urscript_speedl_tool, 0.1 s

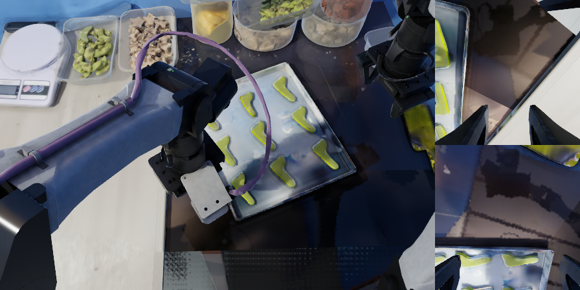R 277 581 401, 0 100 -1, 41 0 -91, 79. L -74 595 241, -3 100 -5, -83 -5 -56, 32. Camera 688, -4 88 46, 100 5 0

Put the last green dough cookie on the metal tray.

speedl(in_tool([0.000, 0.000, 0.000, 0.00, 0.00, 0.00]), a=5) # right
rq_move(29) # right
speedl(in_tool([-0.012, 0.027, -0.001, -0.02, 0.02, -0.03]), a=5) # left
rq_move(162) # left
